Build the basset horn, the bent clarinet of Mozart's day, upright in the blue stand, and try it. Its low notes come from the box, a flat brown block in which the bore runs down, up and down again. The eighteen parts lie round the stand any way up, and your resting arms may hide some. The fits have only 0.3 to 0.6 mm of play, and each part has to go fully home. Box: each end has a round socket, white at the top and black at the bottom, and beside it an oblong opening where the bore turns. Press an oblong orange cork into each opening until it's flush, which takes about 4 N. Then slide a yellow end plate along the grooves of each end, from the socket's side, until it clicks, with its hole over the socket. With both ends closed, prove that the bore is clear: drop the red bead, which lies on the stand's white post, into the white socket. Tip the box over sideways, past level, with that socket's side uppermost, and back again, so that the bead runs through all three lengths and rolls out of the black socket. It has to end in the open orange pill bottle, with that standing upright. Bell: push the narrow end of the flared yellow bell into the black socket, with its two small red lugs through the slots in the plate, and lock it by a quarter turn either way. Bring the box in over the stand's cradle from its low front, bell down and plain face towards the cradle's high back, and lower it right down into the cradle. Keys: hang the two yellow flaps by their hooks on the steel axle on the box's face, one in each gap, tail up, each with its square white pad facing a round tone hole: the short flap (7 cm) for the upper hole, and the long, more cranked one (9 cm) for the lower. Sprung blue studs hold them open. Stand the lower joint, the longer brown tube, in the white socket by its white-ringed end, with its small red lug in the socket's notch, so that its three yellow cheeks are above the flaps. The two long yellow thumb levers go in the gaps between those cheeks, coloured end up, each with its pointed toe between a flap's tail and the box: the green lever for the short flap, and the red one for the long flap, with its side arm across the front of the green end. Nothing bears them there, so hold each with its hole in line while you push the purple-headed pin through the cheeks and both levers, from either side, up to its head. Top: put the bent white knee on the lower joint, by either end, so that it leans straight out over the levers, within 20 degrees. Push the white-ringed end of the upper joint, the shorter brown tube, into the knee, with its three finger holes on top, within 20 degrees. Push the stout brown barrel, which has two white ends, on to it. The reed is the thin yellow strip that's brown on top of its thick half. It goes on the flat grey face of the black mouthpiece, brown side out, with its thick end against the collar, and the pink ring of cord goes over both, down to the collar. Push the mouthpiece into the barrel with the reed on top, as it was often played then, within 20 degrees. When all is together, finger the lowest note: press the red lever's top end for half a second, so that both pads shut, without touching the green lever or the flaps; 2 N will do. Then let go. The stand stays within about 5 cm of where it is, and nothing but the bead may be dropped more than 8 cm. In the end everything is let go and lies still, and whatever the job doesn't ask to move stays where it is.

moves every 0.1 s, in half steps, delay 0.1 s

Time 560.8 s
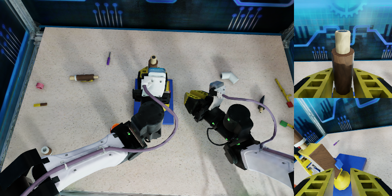C565 R540669338439517577576541551022 L510640343503501600600501497026

L496486497
L499498498500498500490
L500508500498498501490
L502512499
L502516499497498504490
L502522499
L500526500
L500528500
L500526500
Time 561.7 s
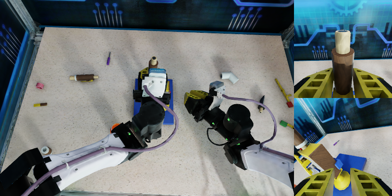C565 R540669338439517577576541551022 L510641343503502600600502497026

L500530500
L500532500
L500530500
L500528500
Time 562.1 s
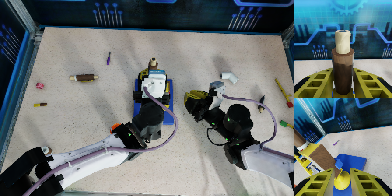C565 R540669338439517577576541551022 L510642343503502600600501497026

L499524498
L499522498
L499520498
L500520500
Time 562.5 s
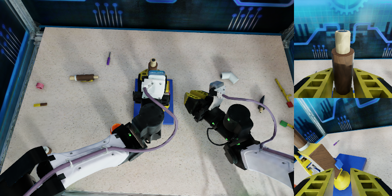C565 R540669338439517577576541551022 L509643343503501600600501497026

L500518500
L500518500
L500518500
L500518500
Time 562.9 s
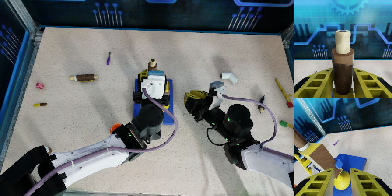C565 R540669338439517577576541551022 L509643343502501600600500498026

L501518502
L501518502
L502516499
L502516499
L501516502
L501516502
L503516501
L503508501498502501490
L503500501499502498490
L503502501
L504502500
L504502500
L504502500
L504502500
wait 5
L502502499499502498518
L504502500499502498518
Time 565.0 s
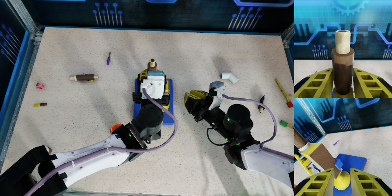C565 R540669338439517577576541551022 L509643343502500600600500498026

L504502500500502500516
L499478498
L493456486509500491500
L492456475509498491500
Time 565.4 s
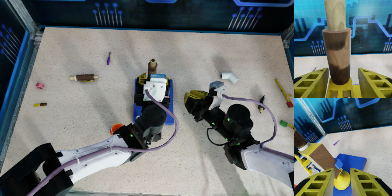C565 R540669338439517577576541551022 L510649343503505600600504496042

L491456462509498491500
L492452455510498489500
L488448457510496489500
L487448464512496488500
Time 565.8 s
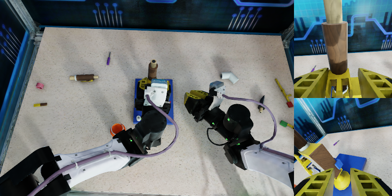C565 R540669338439517577576541551022 L511650339505506600600505494042

L487450468510494489500
L486452471510494489500
L486450471510494489500
L486450471510494489500
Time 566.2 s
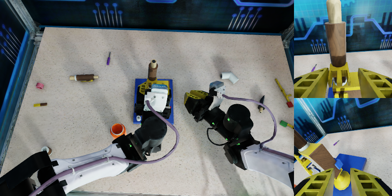C565 R540669338439517577576541551022 L511650336506506600600505494042

L485450474510494489500
L486452480510494489500
L486454485510494489500
L485454487510494489500
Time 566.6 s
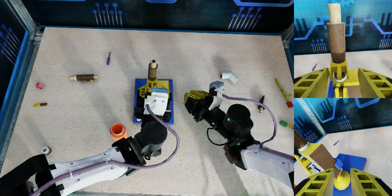C565 R540669338439517577576541551022 L511650333506506600600505494042

L486454489510494489500
L486452489510494489500
L484452490509494487500
L485456492510496489500
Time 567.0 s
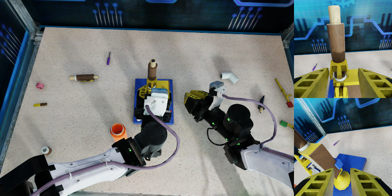C565 R540669338439517577576541551022 L511649333505505600600504495042

L489470496507496492500
L496490500
L500502500
L503506501
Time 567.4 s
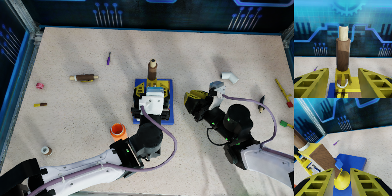C565 R540669338439517577576541551022 L509643332503500600600498497042

L503506501
L503506501
L503506501
L503506501
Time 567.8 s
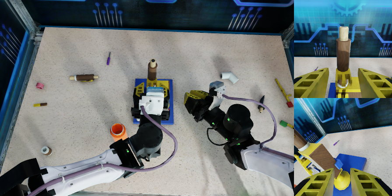C565 R540669338439517577576541551022 L509643332503500600600498497042

L503506501
L503506501
L503506501
L503506501
R511506528497504493507 L503506501
R522512556495508485507 L503506501
R529516564493510481500 L503506501
R538528566489510477500 L503506501
R543540561484510472500 L503506501
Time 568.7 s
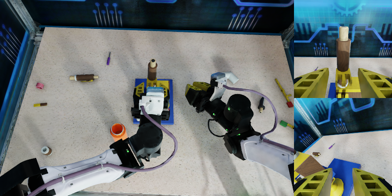C565 R542668346443519580579538548028 L509643332503500600600498497042

R547546566483510470500 L501506502
R553548563481510469500 L501506502
R558550561480510467500 L501506502
R561550557478510468500 L501504502
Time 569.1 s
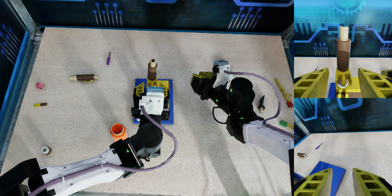C565 R549671358450529582586531541028 L509643332503500600600499497042

R568548554477510467500
R571552550475508467500
R574552547475508467500
R578554542474508468500
